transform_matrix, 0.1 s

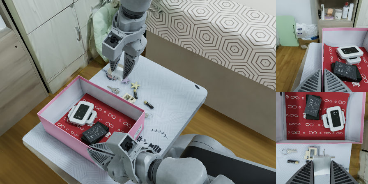R 575 22 191, 21 2 -98, 97 9 21, 35. L 497 249 101, 85 6 -52, 7 -100 0, 4. Camera 191 442 787, 37 -50 -78, -80 -60 0
right matrix: -0.092 0.974 0.208 0.575 0.996 0.090 0.023 0.022 0.004 0.210 -0.978 0.191; gripper: 0.035
left matrix: 0.522 0.073 0.850 0.497 0.039 -0.997 0.061 0.249 0.852 0.002 -0.524 0.101; gripper: 0.004

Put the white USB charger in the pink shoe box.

right matrix: -0.085 0.973 0.213 0.563 0.996 0.083 0.016 0.055 -0.002 0.214 -0.977 0.176; gripper: 0.000
left matrix: 0.522 0.072 0.850 0.497 0.038 -0.997 0.061 0.249 0.852 0.000 -0.524 0.101; gripper: 0.000
